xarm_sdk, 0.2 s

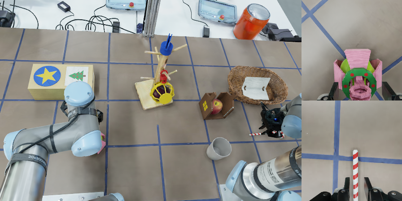R 353 -516 51, 0 0 -100, 100 7 0, 25. L 320 299 127, -1 -1 -100, 79 -61 0, 67. Camera 1 199 954, 49 -16 -86, -8 -99 14
right.set_servo_cartesian([352.5, -516.4, 50.6, 180.0, -0.2, 93.7])
right.set_gripper_position(243)
left.set_servo_cartesian([320.4, 299.3, 127.0, -179.9, 0.5, 52.6])
left.set_gripper_position(647)

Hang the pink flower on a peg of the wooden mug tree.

right.set_servo_cartesian([352.7, -516.6, 50.8, 179.9, -0.2, 93.7])
right.set_gripper_position(249)
left.set_servo_cartesian([319.5, 299.3, 134.1, -179.9, 0.5, 52.7])
left.set_gripper_position(252)
